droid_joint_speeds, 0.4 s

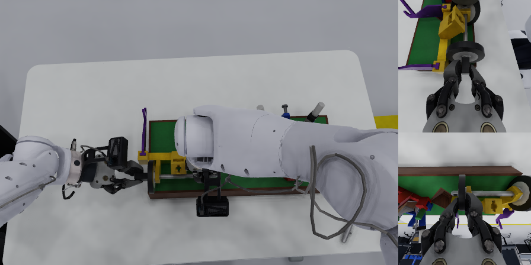R joints 19 -105 -52 -69 -84 -42 -29, 420 36 127, 2 -1 -100, 5 100 -1, 13. L joints 11 -43 36 -62 61 -46 48, 427 200 96, -3 -86 -50, -100 4 -1, 17. Camera 139 72 1019, 39 -2 -92, -6 -100 0

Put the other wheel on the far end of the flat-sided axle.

[0.00, 0.00, -0.02, 0.00, 0.00, -0.02, 0.00, 0.76, 0.00, 0.00, 0.00, 0.00, 0.00, 0.00, 0.00, 0.73]
